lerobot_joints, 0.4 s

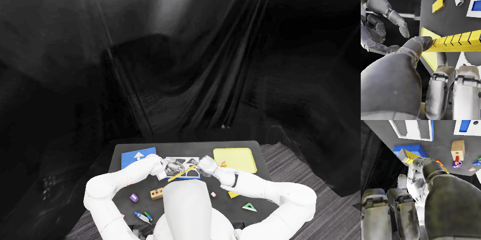R joints 85 -61 -15 117 -123 -15 -18, 446 -73 229, 47 37 -80, -69 -42 -59, 25, tips -44 -79 198, -42 -111 197, -22 -77 99, -3 -78 93, 16 -85 82. L joints 102 -38 -33 90 -8 10 -17, 440 3 189, -44 -78 -44, 64 7 -76, 17, tips -46 78 195, -47 104 194, -28 75 100, -8 77 94, 9 86 86. Camera -46 25 1231, 66 -2 -75, -7 -100 -3
{"right_j1.pos": 84.7, "right_j2.pos": -61.5, "right_j3.pos": -15.1, "right_j4.pos": 116.7, "right_j5.pos": -123.4, "right_j6.pos": -15.1, "right_j7.pos": -17.7, "right_grip.pos": 26, "right_thumb_x.pos": -44.4, "right_thumb_y.pos": -79.2, "right_thumb_z.pos": 197.8, "right_index_x.pos": -42.4, "right_index_y.pos": -110.5, "right_index_z.pos": 197.0, "right_middle_x.pos": -22.3, "right_middle_y.pos": -77.0, "right_middle_z.pos": 98.6, "right_ring_x.pos": -2.7, "right_ring_y.pos": -78.2, "right_ring_z.pos": 93.2, "right_little_x.pos": 15.9, "right_little_y.pos": -85.1, "right_little_z.pos": 82.5, "left_j1.pos": 101.7, "left_j2.pos": -37.8, "left_j3.pos": -32.9, "left_j4.pos": 89.6, "left_j5.pos": -7.6, "left_j6.pos": 9.7, "left_j7.pos": -16.8, "left_grip.pos": 17, "left_thumb_x.pos": -46.3, "left_thumb_y.pos": 78.2, "left_thumb_z.pos": 195.2, "left_index_x.pos": -46.5, "left_index_y.pos": 103.5, "left_index_z.pos": 193.6, "left_middle_x.pos": -27.5, "left_middle_y.pos": 74.8, "left_middle_z.pos": 99.9, "left_ring_x.pos": -7.8, "left_ring_y.pos": 76.6, "left_ring_z.pos": 94.0, "left_little_x.pos": 9.4, "left_little_y.pos": 86.0, "left_little_z.pos": 86.1}

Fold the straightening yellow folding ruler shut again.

{"right_j1.pos": 84.4, "right_j2.pos": -60.2, "right_j3.pos": -15.2, "right_j4.pos": 116.0, "right_j5.pos": -123.3, "right_j6.pos": -14.4, "right_j7.pos": -18.6, "right_grip.pos": 29, "right_thumb_x.pos": -44.4, "right_thumb_y.pos": -79.2, "right_thumb_z.pos": 197.8, "right_index_x.pos": -42.4, "right_index_y.pos": -110.4, "right_index_z.pos": 196.9, "right_middle_x.pos": -22.3, "right_middle_y.pos": -77.0, "right_middle_z.pos": 98.6, "right_ring_x.pos": -2.7, "right_ring_y.pos": -78.2, "right_ring_z.pos": 93.2, "right_little_x.pos": 15.9, "right_little_y.pos": -85.1, "right_little_z.pos": 82.5, "left_j1.pos": 101.6, "left_j2.pos": -37.9, "left_j3.pos": -32.9, "left_j4.pos": 89.7, "left_j5.pos": -7.5, "left_j6.pos": 9.4, "left_j7.pos": -16.8, "left_grip.pos": 0, "left_thumb_x.pos": -46.3, "left_thumb_y.pos": 78.2, "left_thumb_z.pos": 195.2, "left_index_x.pos": -46.5, "left_index_y.pos": 103.5, "left_index_z.pos": 193.6, "left_middle_x.pos": -27.5, "left_middle_y.pos": 74.8, "left_middle_z.pos": 99.9, "left_ring_x.pos": -7.7, "left_ring_y.pos": 76.6, "left_ring_z.pos": 94.1, "left_little_x.pos": 9.4, "left_little_y.pos": 86.0, "left_little_z.pos": 86.1}
